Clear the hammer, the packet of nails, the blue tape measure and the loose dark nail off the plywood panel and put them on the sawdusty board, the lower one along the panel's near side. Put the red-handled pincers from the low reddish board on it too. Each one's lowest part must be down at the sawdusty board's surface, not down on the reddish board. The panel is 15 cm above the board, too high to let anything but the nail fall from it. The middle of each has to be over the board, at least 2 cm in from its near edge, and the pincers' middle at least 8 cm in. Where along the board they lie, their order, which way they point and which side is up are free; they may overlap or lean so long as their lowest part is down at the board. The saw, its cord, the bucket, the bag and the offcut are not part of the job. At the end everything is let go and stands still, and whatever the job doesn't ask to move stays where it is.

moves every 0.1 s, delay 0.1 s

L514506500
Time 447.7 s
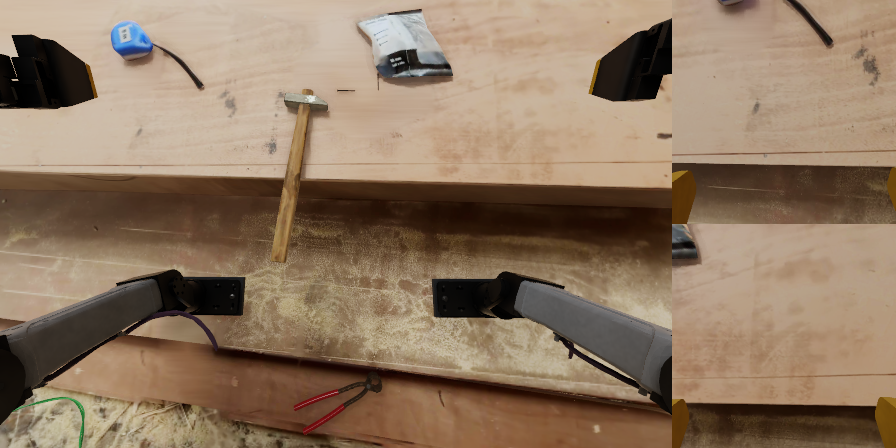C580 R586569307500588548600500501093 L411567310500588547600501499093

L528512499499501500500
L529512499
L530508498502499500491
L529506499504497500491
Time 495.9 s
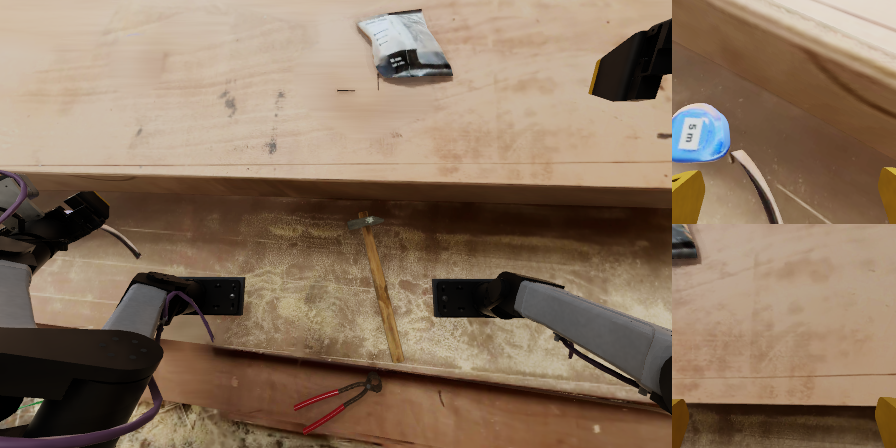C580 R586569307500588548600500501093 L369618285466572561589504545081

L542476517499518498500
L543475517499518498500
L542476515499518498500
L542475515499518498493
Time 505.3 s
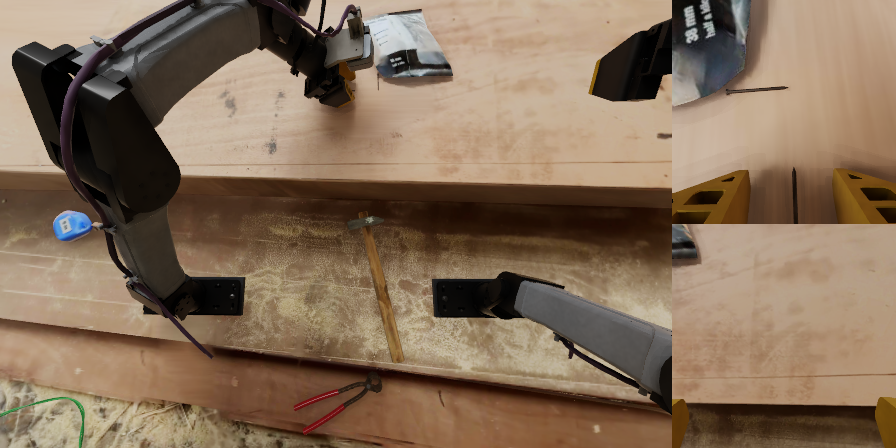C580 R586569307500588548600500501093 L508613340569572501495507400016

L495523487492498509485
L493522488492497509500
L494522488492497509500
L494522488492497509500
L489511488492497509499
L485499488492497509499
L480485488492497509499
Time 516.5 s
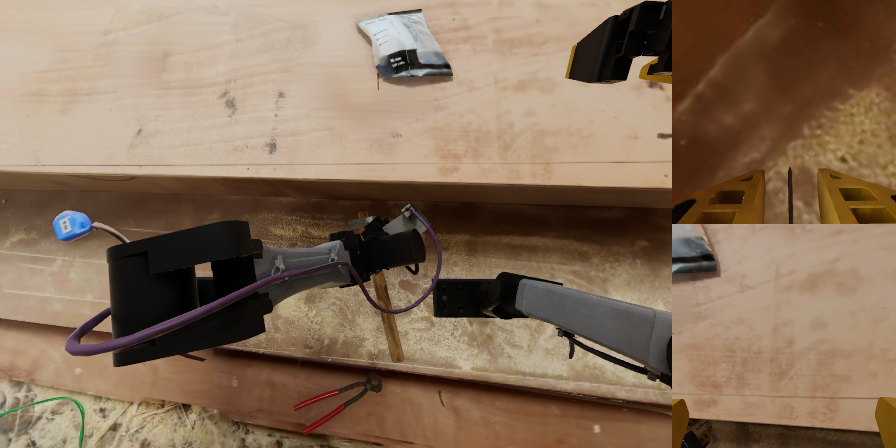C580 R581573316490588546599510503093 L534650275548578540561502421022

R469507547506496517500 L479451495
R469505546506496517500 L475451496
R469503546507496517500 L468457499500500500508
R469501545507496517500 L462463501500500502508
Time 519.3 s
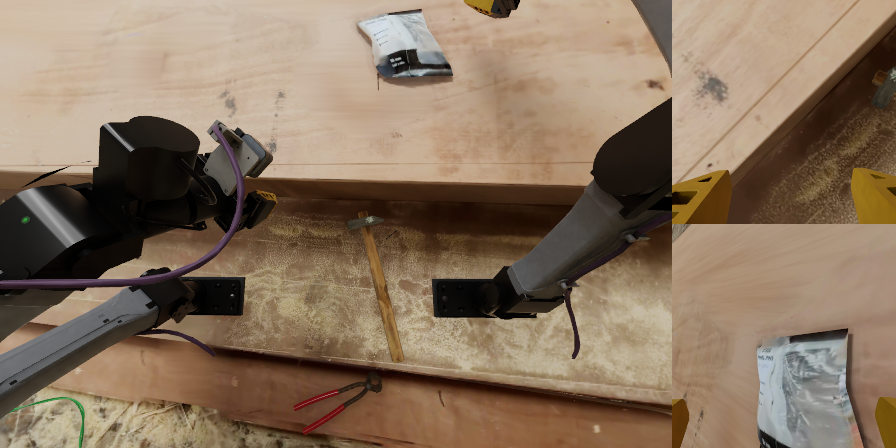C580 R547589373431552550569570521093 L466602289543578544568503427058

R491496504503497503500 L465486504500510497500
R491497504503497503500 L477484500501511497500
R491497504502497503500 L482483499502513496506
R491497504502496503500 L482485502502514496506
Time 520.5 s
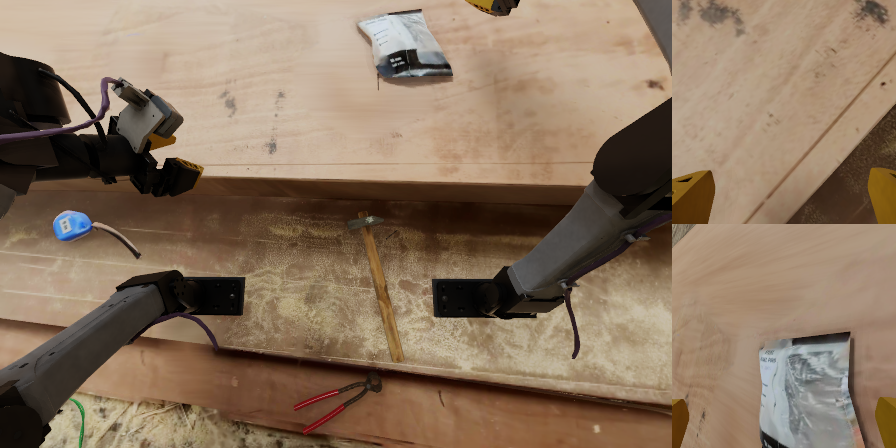C580 R546588373431552551568570522093 L433604304543581540566501425075

R492499503501497503500 L475488513504508494500
R492499503501497503500 L484487509504508495500
R492499503501497502500 L485486509505508494506
R492499503502497502500 L483486510504508494506
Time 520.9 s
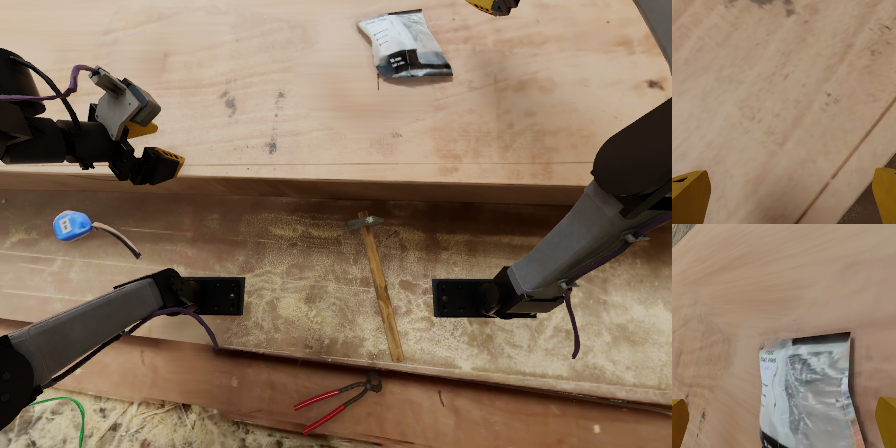C580 R546588373431552551568570522093 L422606310544581539565502424080

R492499503501497503500 L474488515503506493500
R492499503501497503500 L483488510503506494500
R492499503501497502500 L485488509503506493506
R492499503501497502500 L485486509503506493506
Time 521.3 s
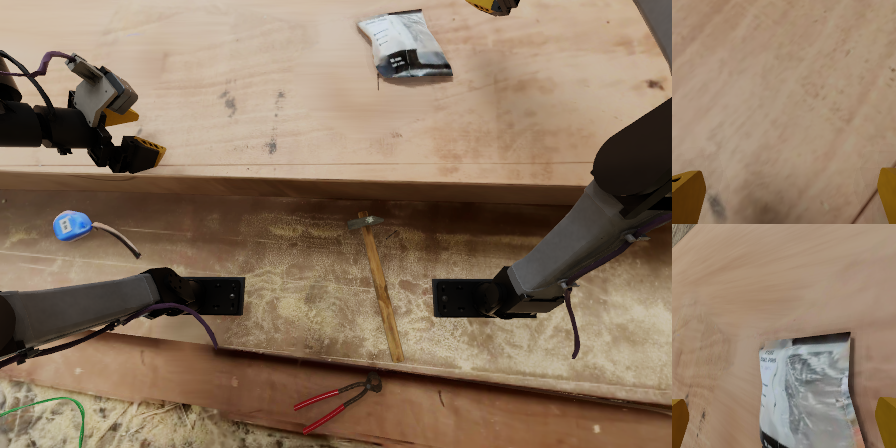C580 R546588373431552551568570522093 L412607315544581539564502423086

R492499503502497502500 L479487512503504493500
R492500503501497502500 L483488509503504493500
R492500503501497502500 L489488505503504492505
R492500503501497502500 L494486504502504492505
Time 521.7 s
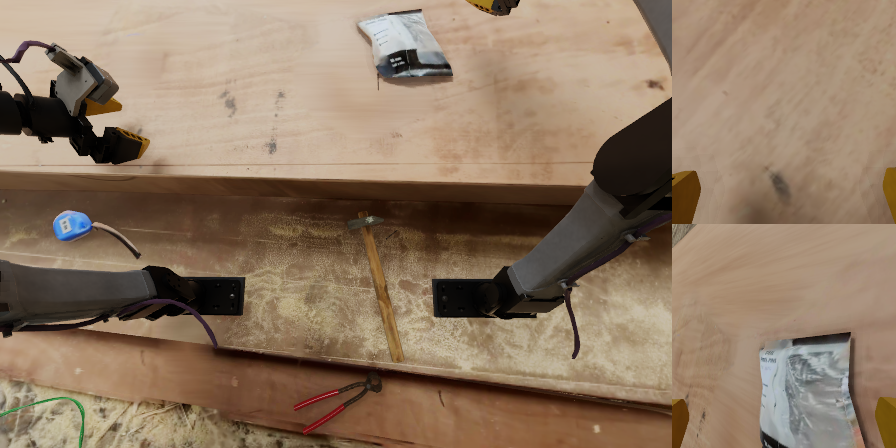C580 R546588373431552551568570522093 L402608321543581539564503423090

R492500503501497502500 L497486503502504492500
R492500503501497503500 L499486501502503492500
R492500502501497502500 L502486499502503492500
R494500502501498502500 L502486499502502491500
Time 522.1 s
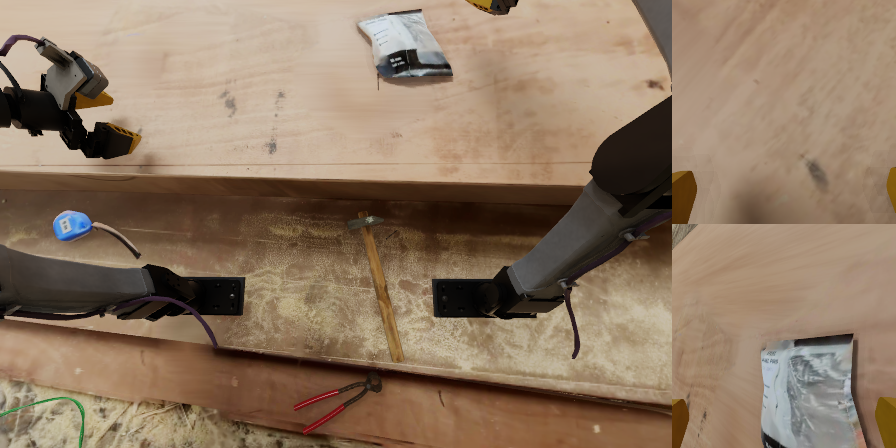C580 R546588373430551550567570523093 L398609323544581539563504422092

R495499502 L503486499502502491500
R496499502 L502486499501502491500
R496499503 L503486499501502491500
R496499502 L505485498501502491500
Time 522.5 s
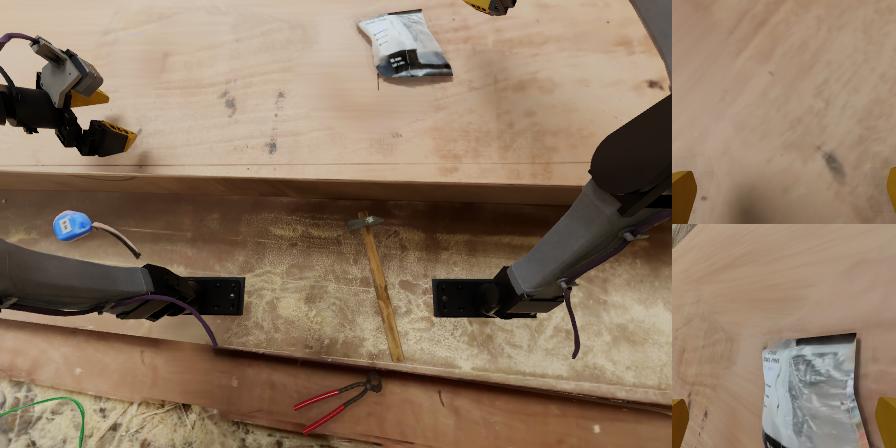C580 R545588373430551550567570523093 L395609325544581539562504422092

R496499502 L508485496501502491500
R496499502 L510485495502502491500
R496499502 L510485495502502492500
R496499502 L510485495502502492500
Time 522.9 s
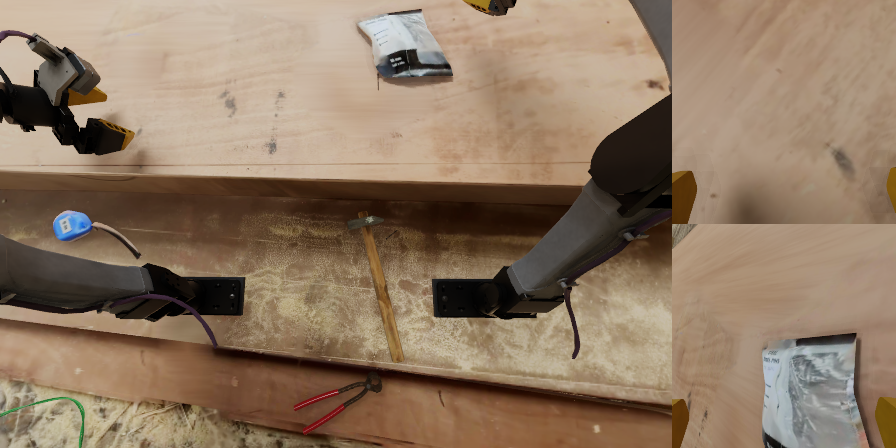C580 R545588373430551550567570523093 L395609325544581539562504422092

R497500502 L510485495501501492500
R498500502 L510485495501501491500
L510485495501501491500
L510485495501501491500
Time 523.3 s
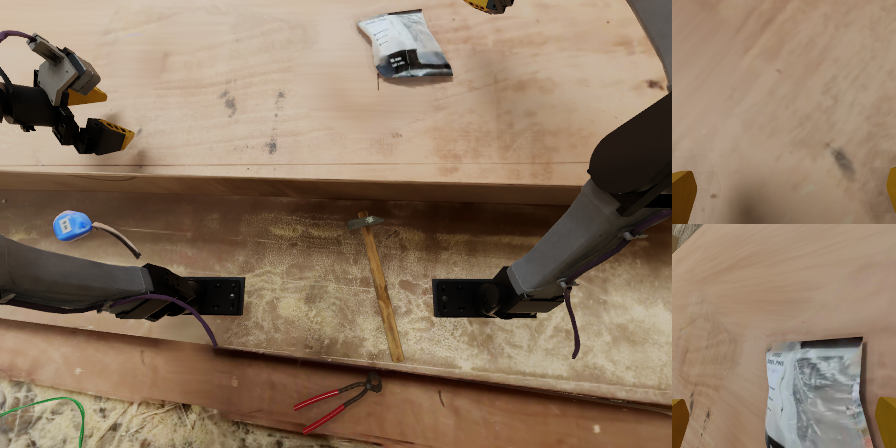C580 R544588374429549550566571524093 L395609325544581539562504422092

L510485495502501491500
L510485495502501492500
L509487495501501492500
L509488495501502493500
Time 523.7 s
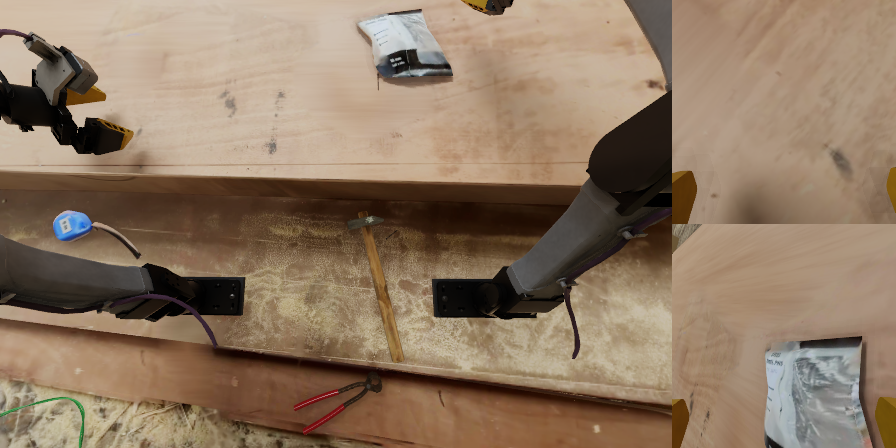C580 R544588374429549550566571524093 L395608325545580539562503422092

L509488495501502493500
L509489496501501493500
L509489496501501493500
L509489496501501493500
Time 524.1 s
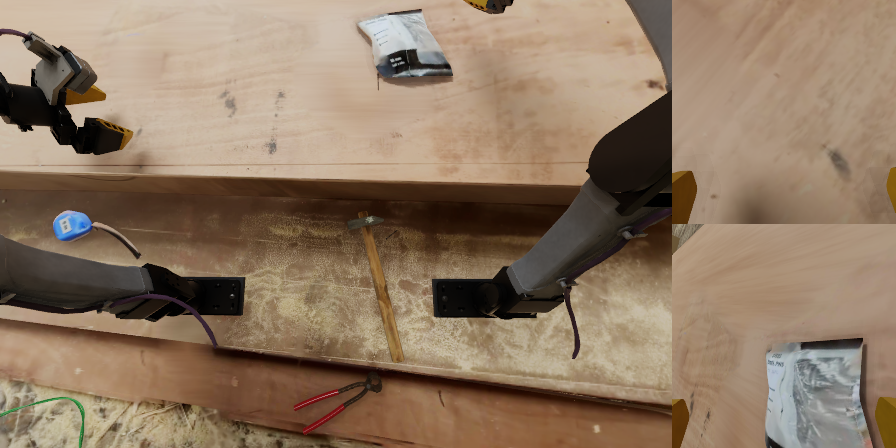C580 R544588374429549550566571524093 L395608325546580539562503421092

L508489496501501493500
L508490495500501493500
L508490495500501493500
L508490496500501493500
L508490496500501494500
L508490496501501494500
L509490495500501493500
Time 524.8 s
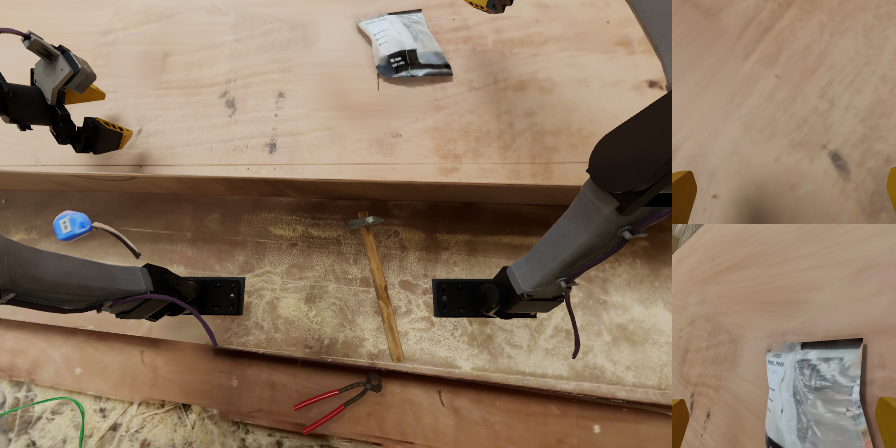C580 R544588374429549550566571524093 L395608325546580539562503421092

L509491495500501494500
L509490495500501494500
R494513503 L508490495501501494500
R487526507 L508491495501501494500
R485534508 L509491495501501494500
R487541507 L509490495500501494500
R493540507 L509490495500501494500
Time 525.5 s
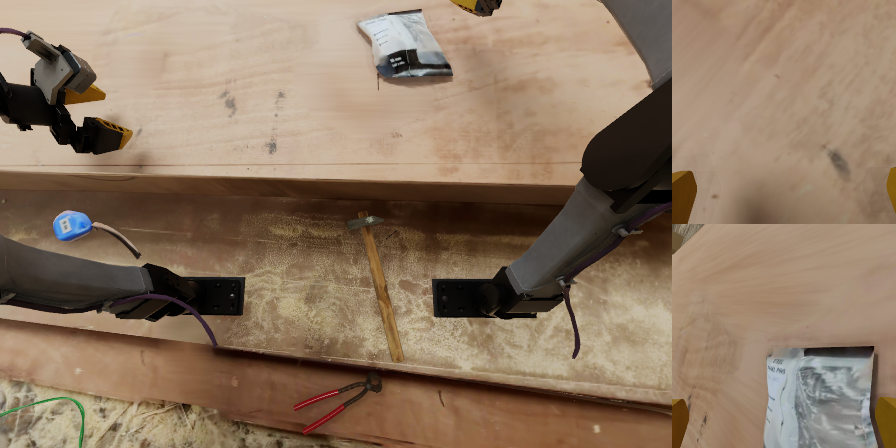C580 R540592375427548549565571527093 L395608325546580539562503421092

R498536508499503498500 L509491495500501494500
R494531503500503498500 L508490495501501494500
R488529498500503498500 L508490495501501494500
R477523490500502498500 L509491495500501494500
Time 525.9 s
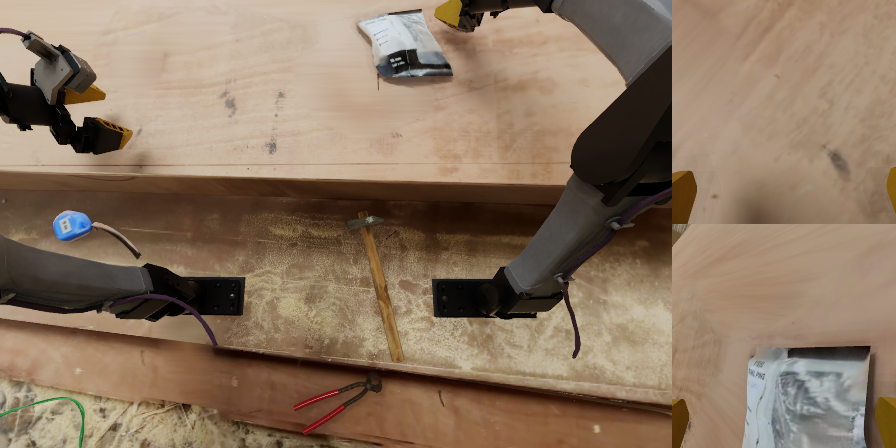C580 R536602376427548548564572525093 L395608325546580539562503421092

R469513484501502498500 L509490495500501494500
R465510478499502497500 L509490495501501494500
R461510471495501498500 L508490495500501494500
R457510467494498499500 L509491495500501494500
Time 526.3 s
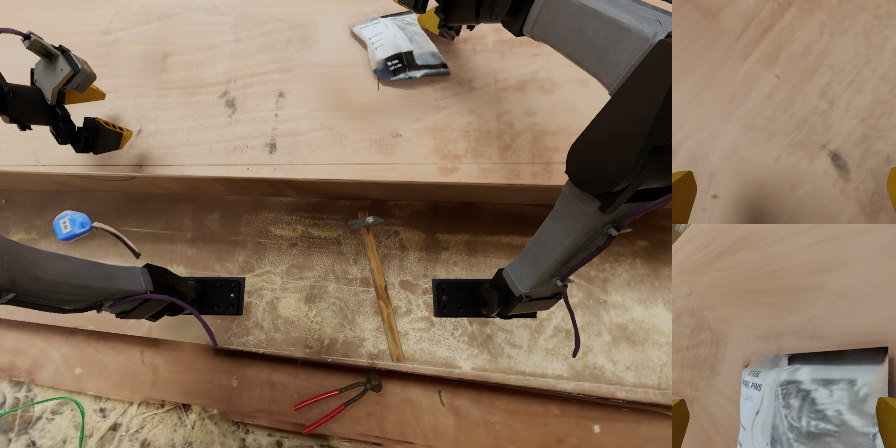C580 R528603375427546551565569530093 L395608325546580539562503421092

R457510465493497499500 L508490495501501494500
R460509464493497499500 L508491495500501494500
R462509463493497499500 L509491495500501494500
R463509462493496498500 L509491495500501493500
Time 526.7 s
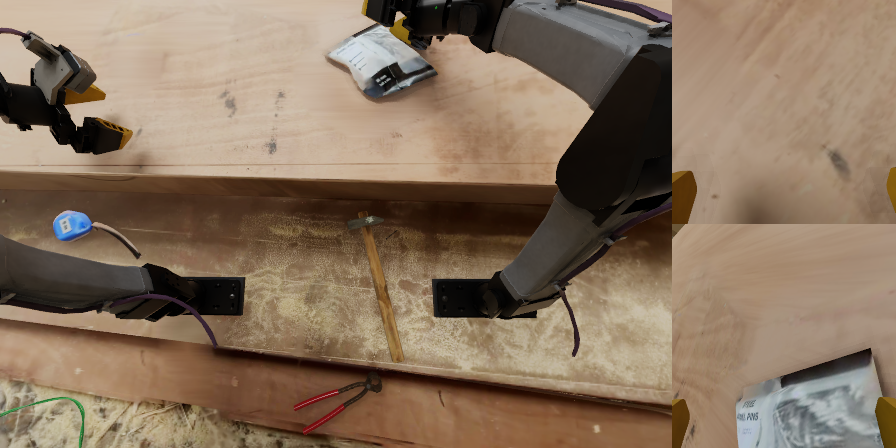C580 R514603369425545547563569534093 L395608325546580539562503421092

R463509461493495498500 L509490495500501494500
R464510460493494498500 L509491495501501494500
R465509458493494498500 L509490495501501494500
R466509456493493498500 L509490495500501494500
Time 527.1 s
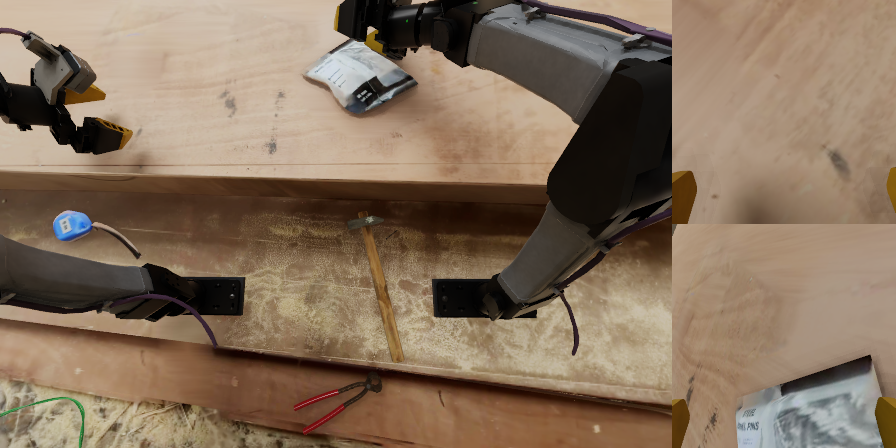C580 R500603360421546541560569539092 L395608325546580539562503421092

R467509455493493497500 L508491495500501494500
R468509454493492497500 L508490495501501494500
R470509453494491497500 L509491495500501494500
R472508452494491497500 L509491495500501494500
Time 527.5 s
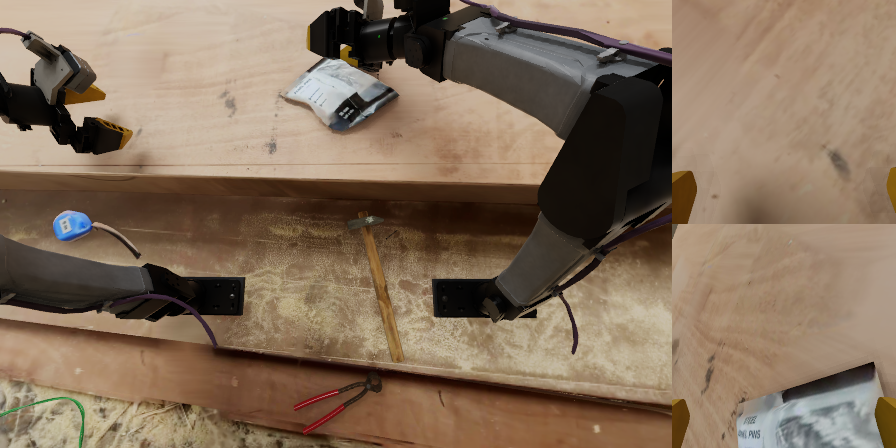C580 R489603352418546534557569544092 L395608325546580539562503421092

R473507451494490497500 L508491495501501494500
R474505449493489497500 L508490495501501494500
R475504447494488497500 L509491495500501494500
R479502444494488497500 L509491495500501494500
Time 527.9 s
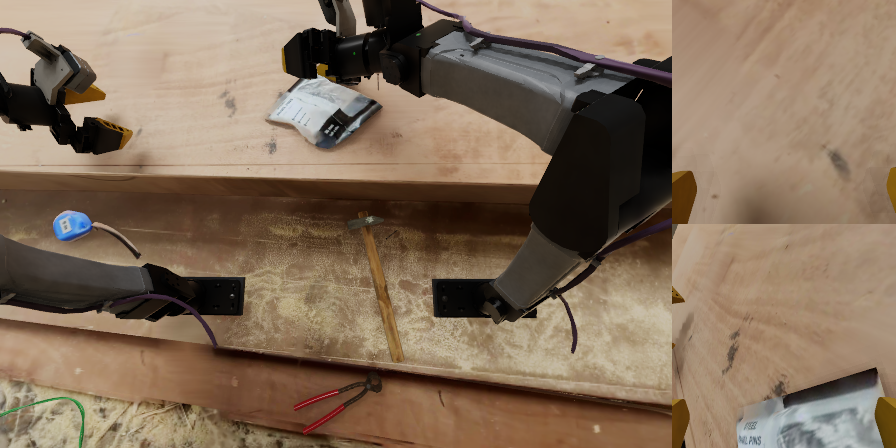C580 R478603342415546526553569550092 L395608325546580539562503421092

R482501442494489497500 L508490495501501494500
R491501453494492497500 L509490495501501494500
R495501456494495497500 L509491495500501494500
R498500460495498497500 L508491495500501494500
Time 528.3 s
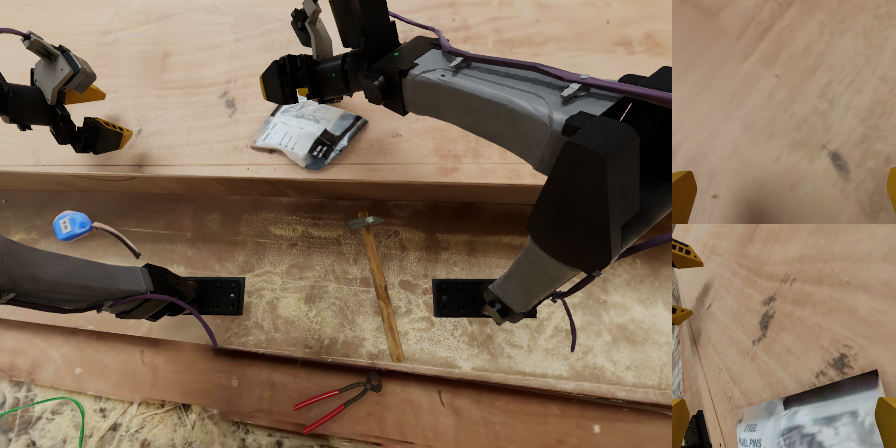C580 R471603331413547517548569554093 L395608325546580539562503421092

R500500461495499497500 L508491495501501494500
R500500468496500497500 L509490495501501494500
R501500473497501498500 L509491495500501494500
R503499477497502498500 L509491495500501494500
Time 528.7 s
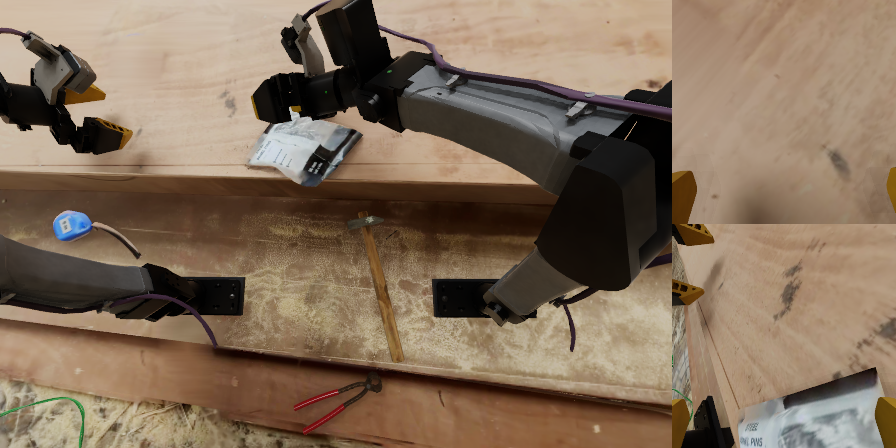C580 R468603322413548513546570554093 L395608325546580539562503421092

R504499478497502498500 L509491495500501494500
R503499479497502498500 L509490495501501494500
R503499480498502498500 L508490495501501494500
R503499480498502498500 L508491496501501494500
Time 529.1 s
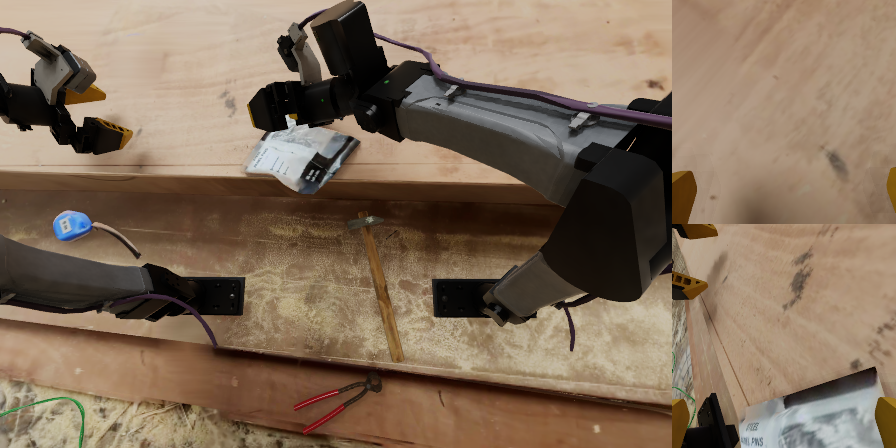C580 R467603318413548513547571553093 L396607325547579539561503421092

R503499480498502498500 L507491496500500495500
R504499481498502498500 L506492496500500495500
R505499484 L506492496500500495500
R506499487 L506492496500500495500
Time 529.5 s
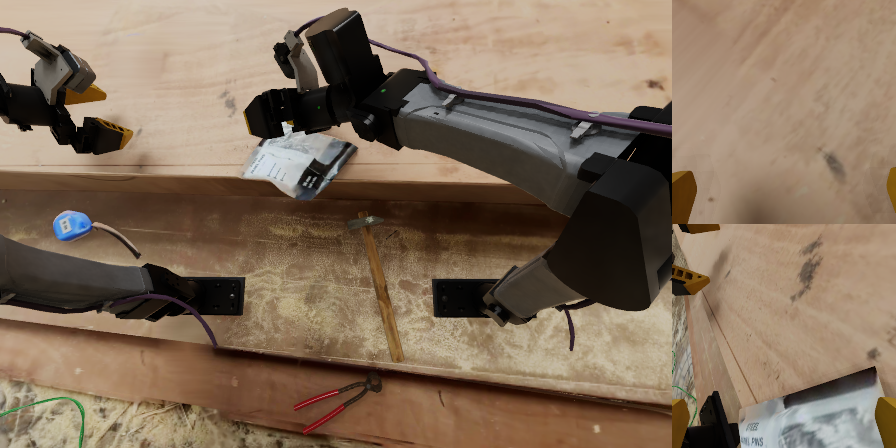C580 R466603316413548512547571553093 L396607325547579539561502421092

R507499489 L506492497501500495500
R507499490 L506492497501500495500
R506499491 L506492497501500495500
R506499494 L505492496500500496500
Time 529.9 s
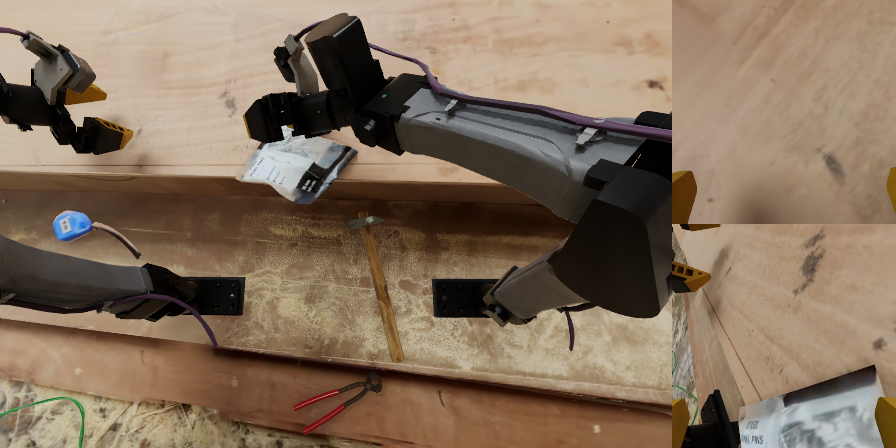C580 R466603314414549513548571552093 L396607325547579539561502421092

R506499494 L505492496500500496500
R506499494 L505493497500500496500
R506499494 L504493498501501497500
R506499494 L504493498501501497500
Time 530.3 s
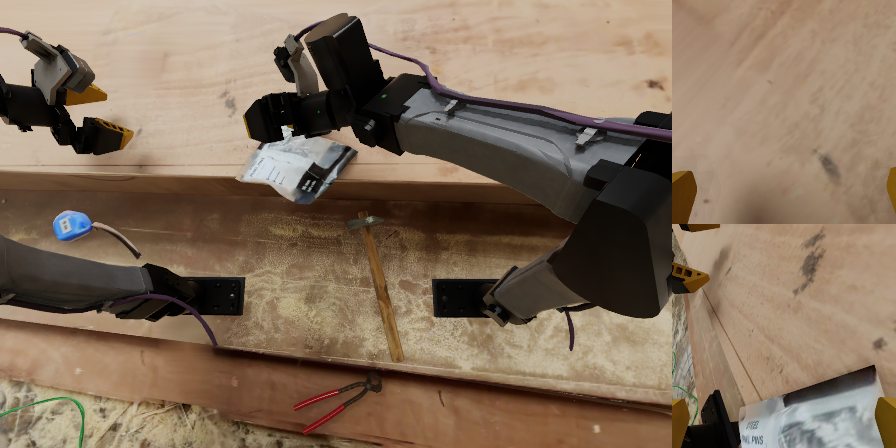C580 R466603314414549513548571552093 L396607324549578539561501421092

R505499495 L503493498
R503499497 L503493498
R502499498 L503493498
L503494498
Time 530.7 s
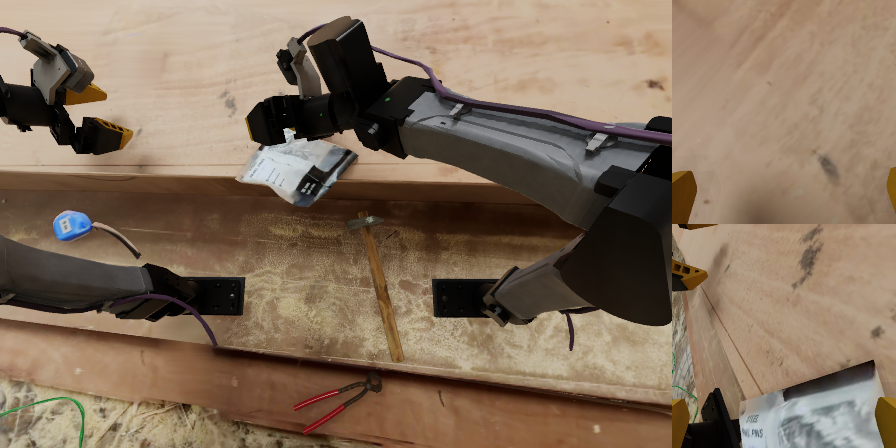C580 R467603313414549513549571551093 L396607324549578539561501421092

L503494498
L503495498
L503497499
L502498499
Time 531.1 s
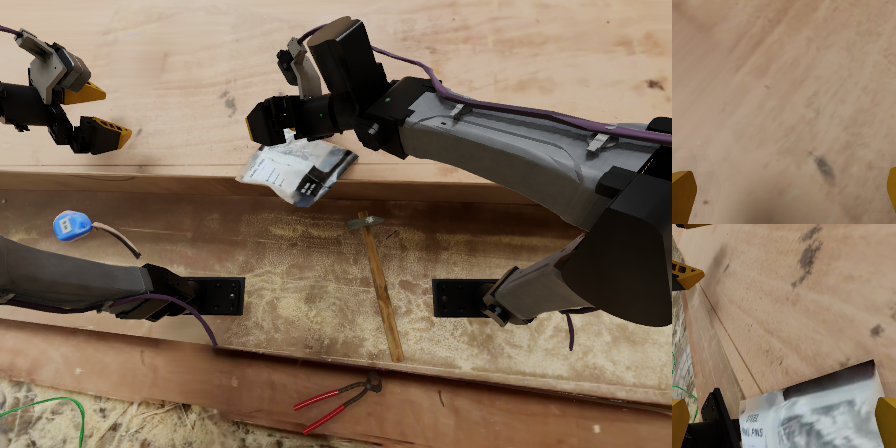C580 R467603313414550513549571551093 L397606324550577539561500421092

L501498499
hold
hold
R505490512
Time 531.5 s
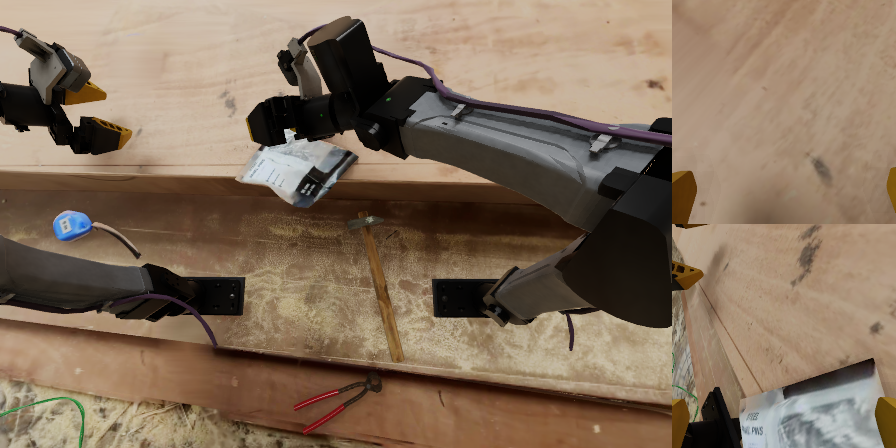C580 R467603313414550513549571551093 L397605324551577539561500421092

R511481524
R510459520
R507439515503499502500
R511444498502504505500
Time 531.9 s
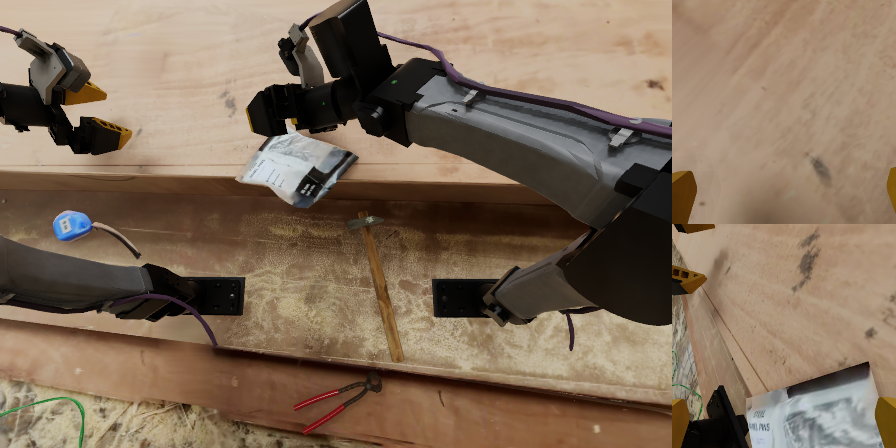C580 R469596315415552513550571549093 L397605324551577539561500421092

R517453482501509508500
R517472485500509507500
R515485485499513508500
R513490487500516510500
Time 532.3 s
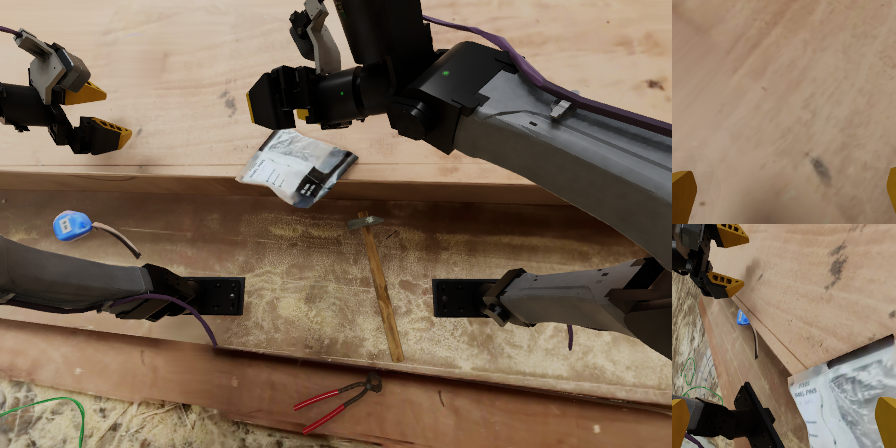C580 R474584308413547516549574546093 L397605324551577539561500421092

R515492485499518511500
R516480484502519514500
R515470487504521517500
R515471489504521516500
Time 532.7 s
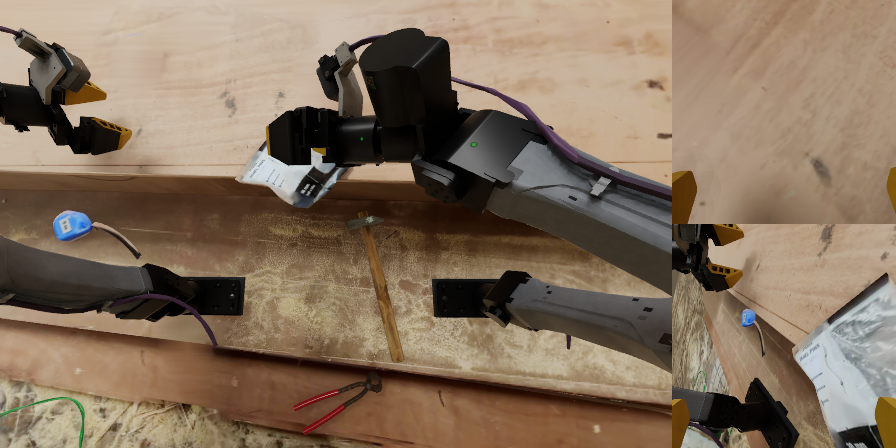C580 R481586294413543525550579535093 L397605324551577539561500421092

R516474489502522516500
R517477489501524517500
R515481494501522515500
R515483494501525516500
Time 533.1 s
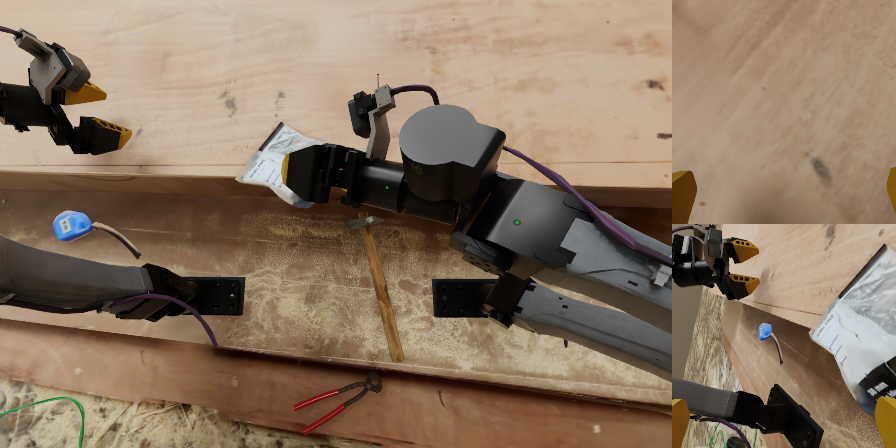C580 R487583283414535537546585527093 L397605324551577539561500421092

R515484496500528517500
R516491494499530519500
R516493498499533520500
R513500503498535521500
